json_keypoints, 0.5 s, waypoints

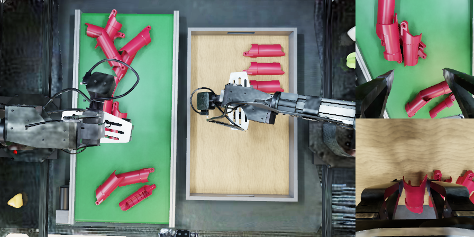R 81 -177 47, 1 -33 -95, 100 1 1, 37. L 13 184 183, 11 -5 -99, -18 -98 3, 64. Camera 10 -1 885, 3 3 -100, 2 -100 -3
{"right": {"points": [79.2, -137.6, 160.4, 52.1, -177.0, 46.7, 109.1, -176.4, 47.2]}, "left": {"points": [0.4, 190.0, 302.5, 5.7, 142.9, 184.5, 20.6, 225.6, 182.2]}}

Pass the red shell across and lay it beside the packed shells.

{"right": {"points": [80.0, -146.1, 146.3, 70.1, -189.9, 34.6, 90.1, -189.9, 34.6]}, "left": {"points": [0.5, 189.9, 300.6, 5.8, 143.6, 182.3, 21.1, 226.6, 180.6]}}
